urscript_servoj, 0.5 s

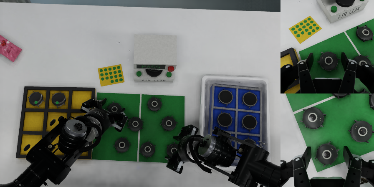R joints 50 -22 3 82 49 -40 -10, 301 -90 34, 11 33 -94, 94 -34 -1, 64. L joints -23 8 -50 -75 -40 37 -16, 423 103 34, 58 -28 -76, -42 -91 1, 65. Camera 155 0 1101, 28 2 -96, 7 -100 0
servoj([0.8668, -0.3870, 0.0587, 1.4373, 0.8504, -0.6920, -0.1669]) # right
rq_move(67) # right
servoj([-0.4040, 0.1361, -0.8665, -1.3027, -0.6913, 0.6543, -0.2826]) # left
rq_move(66) # left

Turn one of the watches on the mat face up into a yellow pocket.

servoj([0.8838, -0.3837, 0.0412, 1.4339, 0.8645, -0.6847, -0.1578]) # right
rq_move(69) # right
servoj([-0.4128, 0.1483, -0.8538, -1.3023, -0.7032, 0.6491, -0.2914]) # left
rq_move(68) # left
